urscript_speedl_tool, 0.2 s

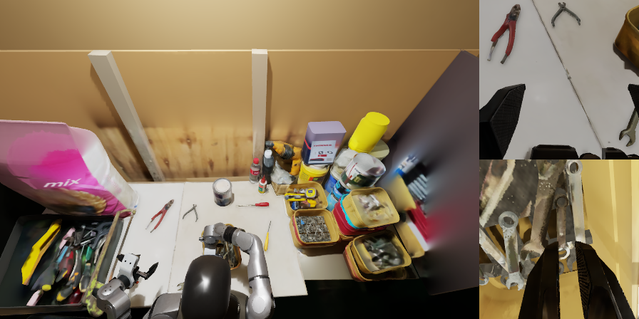R -109 990 307, -6 100 -2, -100 -6 1, 11. L -345 864 221, 30 59 75, 94 -4 -34, 82. Camera 1051, 2 75 66, 100 -2 0

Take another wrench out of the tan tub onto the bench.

speedl(in_tool([-0.002, -0.002, 0.001, 0.00, 0.00, 0.00]), a=5) # right
rq_move(222) # right
speedl(in_tool([0.000, 0.000, 0.000, 0.00, 0.00, 0.00]), a=5) # left
rq_move(0) # left
